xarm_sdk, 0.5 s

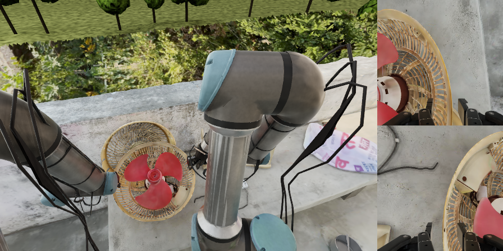R 444 -161 158, 14 33 -93, -14 94 31, 40. L 427 231 152, 10 -35 -93, 6 94 -34, 40. Camera -121 -1 937, 74 -17 -65, -23 -97 0
right.set_servo_cartesian([444.0, -160.8, 158.1, 161.4, 10.2, -175.0])
right.set_gripper_position(387)
left.set_servo_cartesian([426.7, 230.8, 151.6, -159.8, 6.4, 178.8])
left.set_gripper_position(387)

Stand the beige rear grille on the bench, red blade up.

right.set_servo_cartesian([443.7, -158.4, 151.6, 161.3, 10.1, -175.0])
right.set_gripper_position(347)
left.set_servo_cartesian([427.5, 227.8, 145.9, -159.8, 6.4, 178.8])
left.set_gripper_position(342)
